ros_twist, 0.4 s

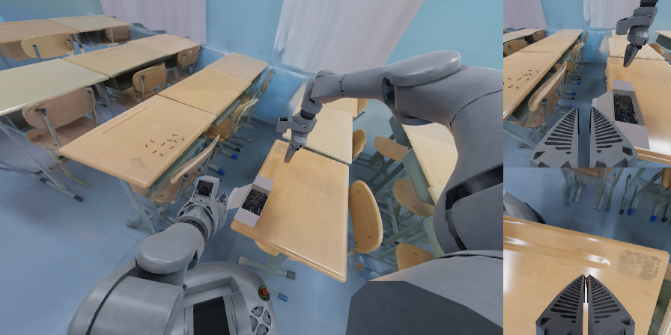R 583 -407 41, 0 1 -100, 91 -42 0, 5. L 384 -56 120, 73 -34 -60, -43 -90 0, 23. Base. Head -18 48. Camera 53 8 613, 63 -29 -72, -26 -95 17

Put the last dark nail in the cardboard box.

right_twist: {linear: {x: -0.003, y: -0.008, z: 0.003}, angular: {x: -0.01, y: 0.00, z: 0.00}}
right_gripper: {position: 0.000}
left_twist: {linear: {x: 0.000, y: 0.000, z: 0.000}, angular: {x: 0.00, y: 0.00, z: 0.00}}
left_gripper: {position: 0.024}
cmd_vel: {linear: {x: 0.000, y: 0.000}, angular: {z: 0.000}}
head: {pan: 0.00, tilt: 0.00}
